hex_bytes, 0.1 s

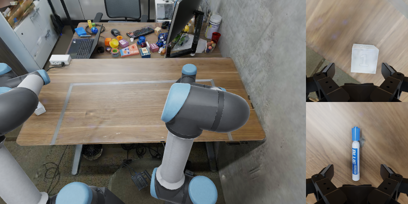R 220 930 633, 8 99 -8, 64 1 77, 85. L -729 906 616, 0 100 0, 63 0 -77, 85. Camera 985, 1 82 57, 100 -2 0

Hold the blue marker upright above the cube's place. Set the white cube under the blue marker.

8007FE80C8008008000A9800800800800800800004
